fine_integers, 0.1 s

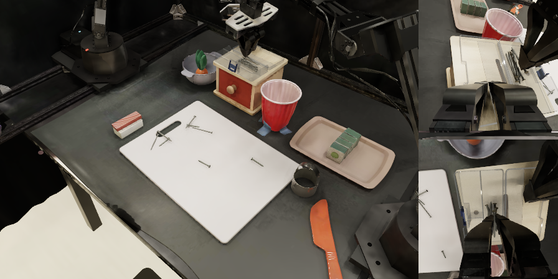R 182 74 144, 1 16 -99, 100 -8 0, 2. L 242 98 124, -42 -70 -58, -90 25 35, 0. Camera -473 -381 619, 52 47 -71, 67 -75 0
18239,7390,14409,-22240,-20542,-1770,197,24238,9776,12374,14833,-16364,3237,0

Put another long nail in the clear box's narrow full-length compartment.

18249,7393,13981,-22256,-20573,-1633,0,23866,9923,11683,14856,-16448,2999,0
